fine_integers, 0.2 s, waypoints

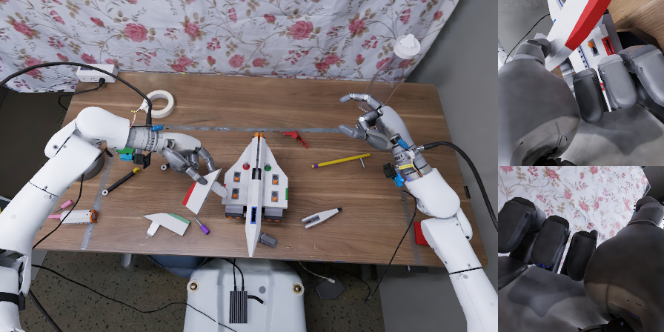R 554 -213 377, 13 99 -5, -99 13 -7, 61, tips -47 -132 235, -43 -206 237, -13 -144 135, 8 -147 132, 28 -154 129. L 432 106 266, -77 -50 -39, 61 -40 -68, 11, tips -55 155 222, -56 175 223, -25 147 126, -5 154 128, 13 161 121. Camera 149 4 947, 43 0 -90, 2 -100 1
55397,-21345,37697,-11805,12588,10363,6143,-4675,-13240,23493,-4328,-20612,23676,-1299,-14424,13493,790,-14688,13169,2849,-15402,12893,43196,10571,26636,-19070,-16285,16384,1118,-5544,15469,22192,-5617,17474,22263,-2484,14708,12589,-542,15367,12828,1272,16079,12064

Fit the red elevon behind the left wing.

58491,-28388,34025,-7304,13996,11190,6427,-4666,-13260,23493,-4319,-20590,23676,-1299,-14424,13493,789,-14690,13165,2849,-15402,12893,44776,14331,20878,-11547,-18214,18449,0,-5544,15468,22193,-5611,17463,22259,-2484,14709,12589,-543,15368,12826,1272,16080,12063
